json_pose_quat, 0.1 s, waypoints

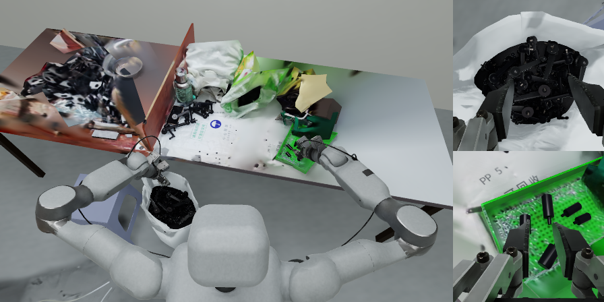R 629 -331 99, 63 21 -75, 53 -82 21, 24. L 515 314 -58, 22 -20 -96, -67 -74 0, 49. Camera -118 8 1173, 56 0 -83, 3 -100 2
{"right": {"position": [0.629, -0.331, 0.099], "rotation": [0.001, 0.886, 0.300, 0.353], "gripper": 0.024}, "left": {"position": [0.515, 0.314, -0.058], "rotation": [0.053, 0.923, -0.355, 0.138], "gripper": 0.049}}

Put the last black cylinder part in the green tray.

{"right": {"position": [0.628, -0.328, 0.101], "rotation": [0.001, 0.885, 0.303, 0.354]}, "left": {"rotation": [0.056, 0.923, -0.354, 0.143], "gripper": 0.050}}
